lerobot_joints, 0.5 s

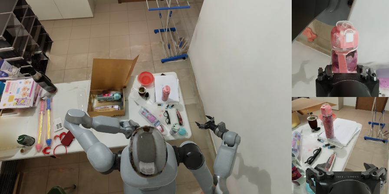R joints -109 63 84 114 14 -27 -66, 297 -448 194, 72 33 -61, 42 -91 -1, 102. L joints -10 -47 95 -124 92 -22 16, 225 -47 84, -4 -58 -82, 90 33 -27, 63. Camera -85 7 1404, 45 -3 -89, -8 -100 -1
{"right_j1.pos": -109.4, "right_j2.pos": 63.1, "right_j3.pos": 84.4, "right_j4.pos": 114.1, "right_j5.pos": 14.1, "right_j6.pos": -27.1, "right_j7.pos": -66.5, "right_grip.pos": 100, "left_j1.pos": -9.8, "left_j2.pos": -47.1, "left_j3.pos": 95.1, "left_j4.pos": -123.7, "left_j5.pos": 92.4, "left_j6.pos": -21.6, "left_j7.pos": 15.6, "left_grip.pos": 62}

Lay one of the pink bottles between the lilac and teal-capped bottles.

{"right_j1.pos": -109.4, "right_j2.pos": 63.1, "right_j3.pos": 84.4, "right_j4.pos": 114.1, "right_j5.pos": 14.1, "right_j6.pos": -27.1, "right_j7.pos": -66.5, "right_grip.pos": 100, "left_j1.pos": -14.7, "left_j2.pos": -30.4, "left_j3.pos": 92.7, "left_j4.pos": -127.3, "left_j5.pos": 79.3, "left_j6.pos": -20.0, "left_j7.pos": 16.6, "left_grip.pos": 22}
